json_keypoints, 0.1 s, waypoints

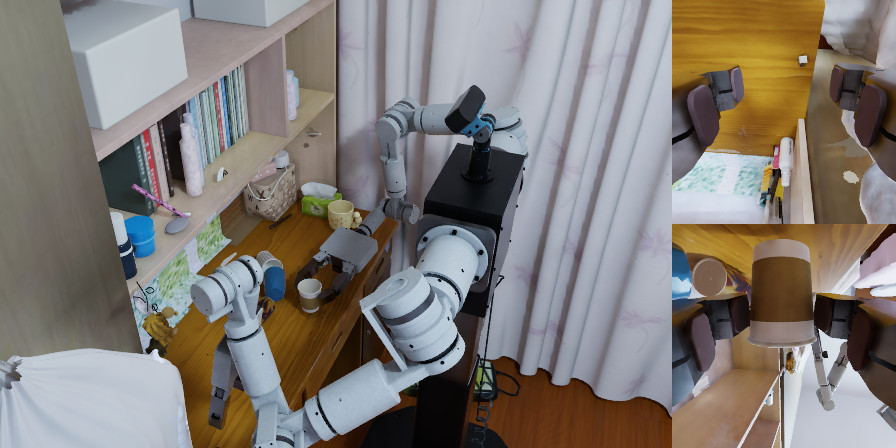R 468 -80 76, 21 96 -21, -97 22 4, 67. L 434 440 160, 22 -2 -98, -4 100 -3, 102. Base. Camera -197 1272 1369, 32 -76 -56, -92 -39 0
{"right": {"points": [443.5, -195.0, 101.3, 511.0, -90.0, 74.2, 425.8, -70.7, 78.2]}, "left": {"points": [408.1, 442.8, 277.4, 431.7, 500.9, 158.3, 436.6, 379.1, 162.3]}, "base": [0.0, 0.0, 0.000]}

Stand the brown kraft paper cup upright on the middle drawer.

{"right": {"points": [442.8, -194.7, 83.8, 509.7, -89.6, 56.8, 425.8, -70.5, 60.7]}, "left": {"points": [408.0, 442.9, 277.4, 431.4, 501.1, 158.3, 436.4, 379.3, 162.3]}}
